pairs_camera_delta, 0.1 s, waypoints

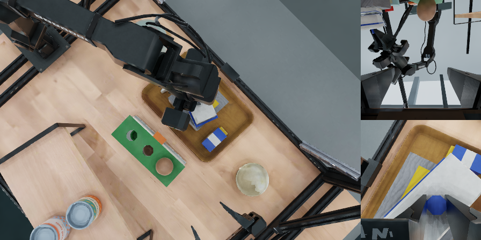R 46 -54 585, 46 24 86, -35 93 -7, 17. L 65 223 524, -61 -79 9, -79 59 -15, 80. Camera 732, 0 -7 -100

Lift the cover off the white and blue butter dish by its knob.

R: position x=-17 y=-17 z=-17 rotation rx=+0.2 ry=+0.7 rz=-0.3 grip=-17 | L: position x=+0 y=+0 z=+0 rotation rx=-0.1 ry=+0.1 rz=+0.0
